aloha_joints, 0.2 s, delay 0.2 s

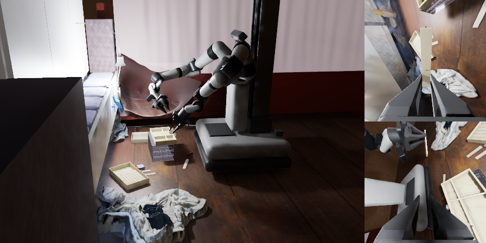R joints -40 45 -42 -93 31 53 -89, 386 -94 293, -46 76 -46, 62 -9 -78, 23. L joints -74 60 -105 -126 1 51 -5, 378 172 269, 60 0 -80, -78 22 -59, 17. Camera 514 1790 913, -11 -93 -34, -99 12 0
[-1.300, 1.045, -1.834, -2.200, 0.011, 0.894, -0.082, 0.19, -0.706, 0.778, -0.736, -1.630, 0.546, 0.929, -1.550, 0.25]

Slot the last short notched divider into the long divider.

[-1.472, 0.996, -1.930, -2.274, -0.144, 0.911, -0.085, 0.11, -1.046, 0.335, -0.944, -1.359, 0.342, 1.051, -1.641, 0.26]
